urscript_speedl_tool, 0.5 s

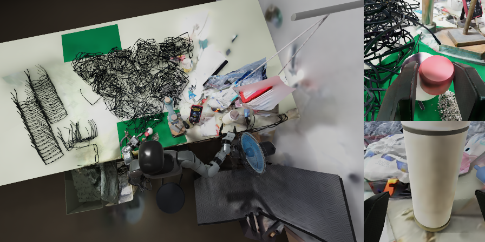R 330 1016 126, 22 17 96, 97 2 -22, 81. L -251 1026 68, 73 18 66, 67 -2 -74, 29. Camera 1133, 0 99 16, 100 0 0

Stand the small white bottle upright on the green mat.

speedl(in_tool([0.000, 0.000, 0.000, 0.00, 0.00, 0.00]), a=5) # right
rq_move(0) # right
speedl(in_tool([-0.075, -0.020, -0.173, 0.65, -0.19, -0.16]), a=5) # left
rq_move(254) # left
